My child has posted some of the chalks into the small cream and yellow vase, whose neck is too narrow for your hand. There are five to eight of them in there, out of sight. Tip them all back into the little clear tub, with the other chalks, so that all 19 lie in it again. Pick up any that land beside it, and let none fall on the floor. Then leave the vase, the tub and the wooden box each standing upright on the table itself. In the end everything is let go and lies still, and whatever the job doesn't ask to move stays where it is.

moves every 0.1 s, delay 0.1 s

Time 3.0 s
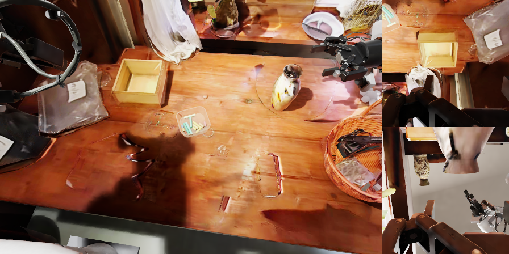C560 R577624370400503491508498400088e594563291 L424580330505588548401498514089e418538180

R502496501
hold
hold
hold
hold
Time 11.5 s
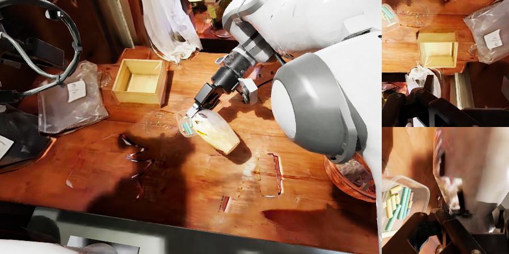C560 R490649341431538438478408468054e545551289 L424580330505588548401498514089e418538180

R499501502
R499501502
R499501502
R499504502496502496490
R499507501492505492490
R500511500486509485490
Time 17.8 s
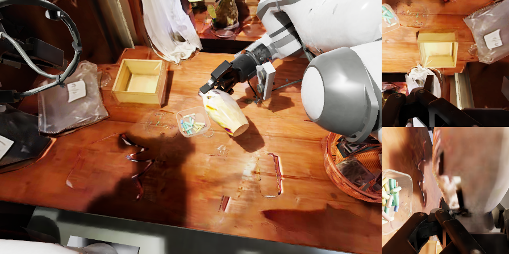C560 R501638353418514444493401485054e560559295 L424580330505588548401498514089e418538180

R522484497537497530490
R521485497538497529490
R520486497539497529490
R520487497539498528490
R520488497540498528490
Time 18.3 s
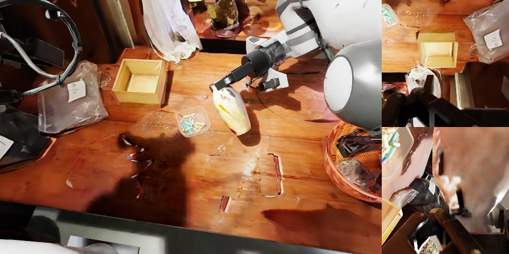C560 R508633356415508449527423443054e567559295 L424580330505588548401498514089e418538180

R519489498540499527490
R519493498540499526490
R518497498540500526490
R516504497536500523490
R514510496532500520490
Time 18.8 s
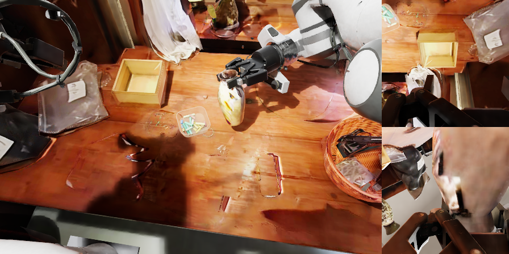C560 R514629359412503453544470415054e573559295 L424580330505588548401498514089e418538180

R511517495525499515490
R508522495520499512490
R505524495515498508490
R503525496511498505490
R502519497509498502490
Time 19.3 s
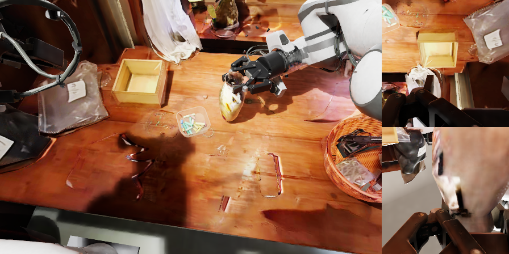C560 R517635358411500455545494411054e577562296 L424580330505588548401498514089e418538180

R502513498507498501490
R502508499506498500490
R502506499506499500490
R502506498506499500490
R502506498506499500490
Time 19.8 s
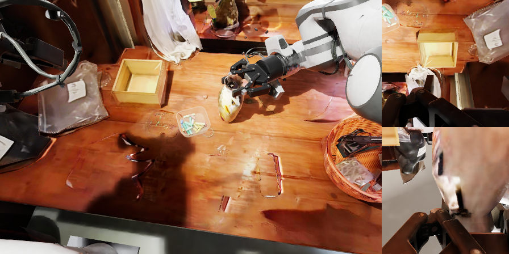C560 R517636358411499454546497411054e577565297 L424580330505588548401498514089e418538180

R502506498504499499490
R501504499503500499490
R500503500
R499502500
R499502500
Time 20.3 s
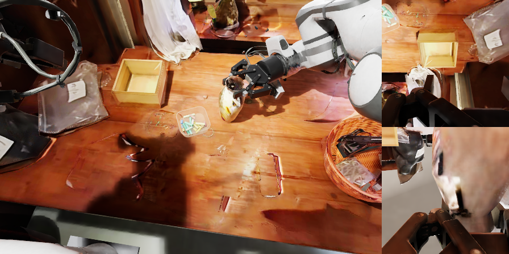C560 R518637358411501454546500411054e577565296 L424580330505588548401498514089e418538180

R499502500
R500502500
R500502500
R500502500
R500502500
R500502499
R500502499
R500502499
R500502499
R500502498500500500534
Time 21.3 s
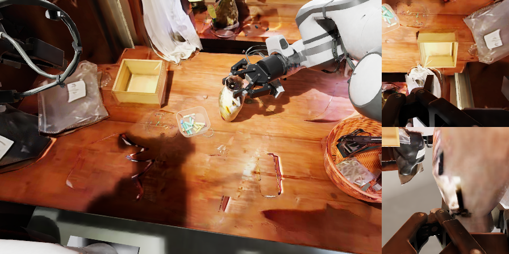C560 R517637358411502454546500411054e577564296 L424580330505588548401498514089e418538180

R500502498500500500534
R500502498500500500534
R500499497499499500526
R500497498499499500517
R500496499499499500508
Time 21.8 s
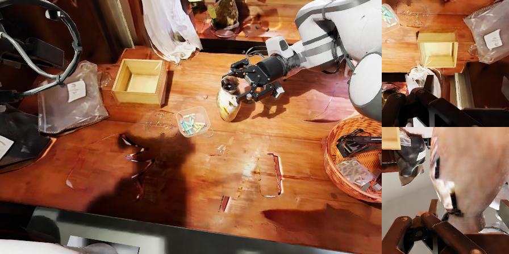C560 R517639358411503454546500411088e577564296 L424580330505588548401498514089e418538180

R500496499
R500496499
R500497499
R500497499
R500498498
R500498499
hold
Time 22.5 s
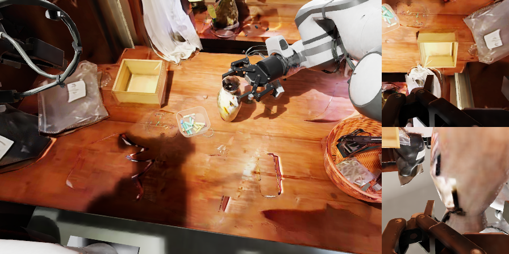C560 R517638358411502454546501411088e577564296 L424580330505588548401498514089e418538180

R508489504
R515479508500500498500
R521463512502500496500
R524450515504501493500
R521451513505501493500
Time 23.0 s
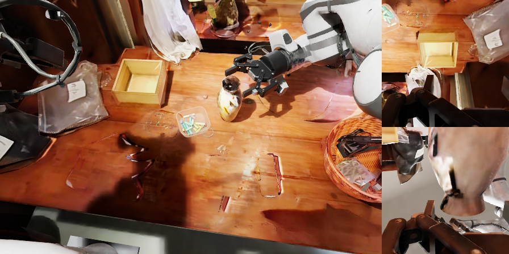C560 R521630359412505453547499412088e578560295 L424580330505588548401498514089e418538180

R516456510505500493500
R509473505503500495500
R504489502
R502501500
R501506500
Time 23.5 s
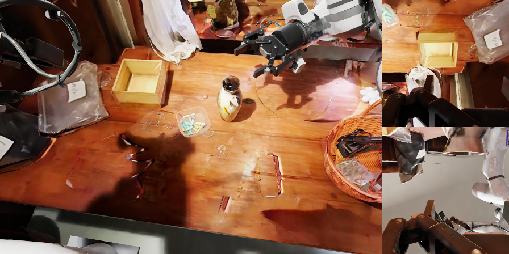C560 R525618362413514454547500412088e578552291 L424580330505588548401498514089e418538180

R501507500
R501505502
R501504503
R501502504
R501501504
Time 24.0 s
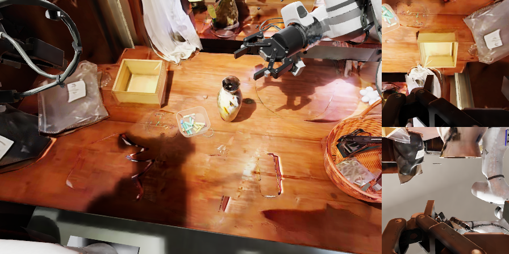C560 R525619361412512453547499412088e578553291 L424580330505588548401498514089e418538180

R500500504
R499500504
R499500503
R498500503
R499500503
R499500502
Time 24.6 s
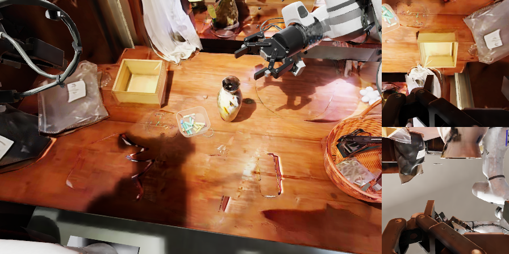C560 R525619361412513454546499411088e579553291 L424580330505588548401498514089e418538180

hold
hold
hold
hold
hold
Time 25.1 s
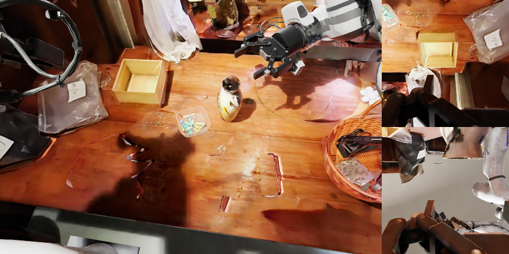C560 R525619362412513454546500411088e579553291 L424580330505588548401498514089e418538180

hold
hold
hold
hold
hold
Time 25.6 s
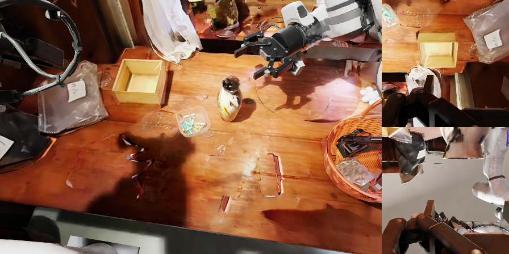C560 R525619362412513454546500411088e579553291 L424580330505588548401498514089e418538180

hold
hold
hold
hold
hold
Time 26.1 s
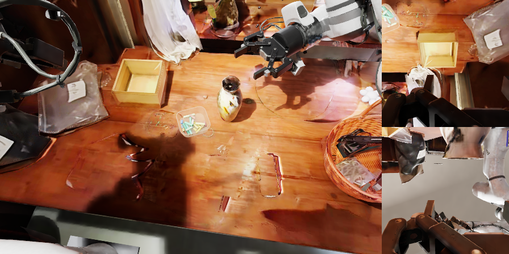C560 R525619362412513454546500411088e579553291 L424580330505588548401498514089e418538180

done
